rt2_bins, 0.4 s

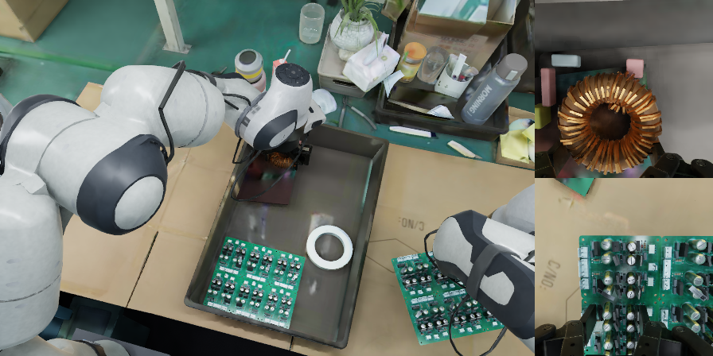R 387 -376 157, 0 0 -100, -91 -42 0, 48. L 602 47 39, 0 1 -100, -6 -100 -1, 80. Camera 76 -46 974, 45 11 -89, 25 -97 0

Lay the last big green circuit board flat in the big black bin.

0 127 128 129 128 128 128 232 128 128 124 128 128 128 140
